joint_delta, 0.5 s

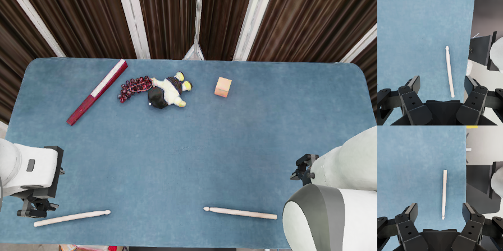R joints 0 -40 -2 -156 -1 113 45, 315 -257 291, -5 0 -100, -100 2 5, 70. L joints 5 -43 7 -159 2 113 49, 293 306 280, -5 -6 -100, -99 -10 6, 70. Camera 233 1 880, 37 1 -93, 6 -100 2

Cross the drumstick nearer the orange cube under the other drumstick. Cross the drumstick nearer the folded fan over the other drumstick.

R505531467414522595480494 L582498593418558575575493
